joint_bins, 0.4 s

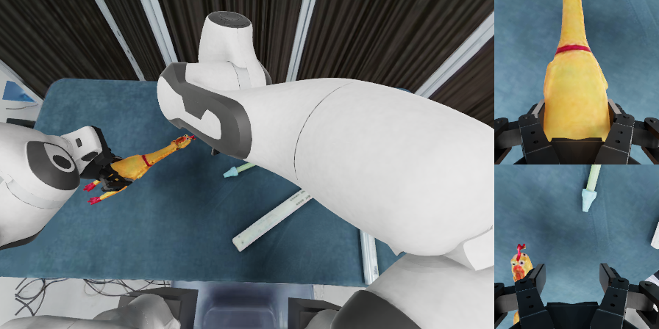R joints 23 13 10 -115 17 123 28, 457 111 225, -20 22 -96, -76 -65 1, 58. L joints -1 -15 22 -160 -30 150 58, 382 349 157, 22 -28 -94, -83 -55 -3, 59. Camera 144 -19 844, 38 4 -92, 8 -100 -1

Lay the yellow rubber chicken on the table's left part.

122 112 124 104 124 132 104 193 136 141 141 142 128 118 147 56
